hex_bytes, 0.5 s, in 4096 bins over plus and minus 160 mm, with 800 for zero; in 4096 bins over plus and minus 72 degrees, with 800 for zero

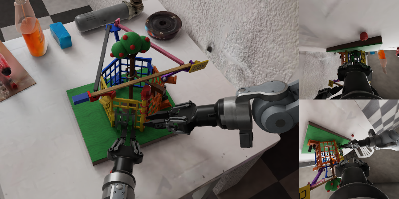R 47 650 395, -89 44 12, -28 -33 -90, 24. L 1 760 439, 8 25 97, -99 -4 9, 12. Camera 845, 6 81 58, 100 -8 0

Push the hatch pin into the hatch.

800800800800800800C168667F4822800800800FFF
